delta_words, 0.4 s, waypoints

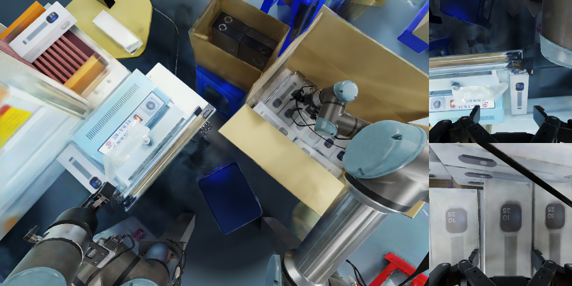R 386 977 319, -17 97 16, -71 -23 67, 88. L -324 529 -69, -31 90 32, -71 0 -70, 88. Camera 780, -2 99 14, 100 2 0

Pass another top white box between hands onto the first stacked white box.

R left 1 up 4 near 1 tipaway 0 L right 0
